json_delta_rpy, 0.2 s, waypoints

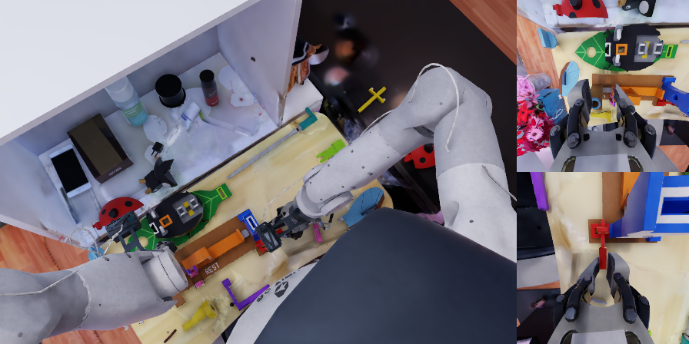R 253 -111 22, 3 48 -87, 100 -6 0, 12. L 368 169 142, 42 -1 -91, 0 -100 1, 39. Camera 131 39 1150, 25 -17 -95, -57 -82 0

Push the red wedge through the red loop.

{"right": {"position": {"x": 1.2, "y": 6.4, "z": 0.2}, "rotation": {"roll": 0.2, "pitch": -0.1, "yaw": 0.1}, "grip": 0.00}, "left": {"position": {"x": 0.2, "y": -0.1, "z": 0.0}, "rotation": {"roll": -0.1, "pitch": 0.1, "yaw": 0.0}, "grip": 0.32}}
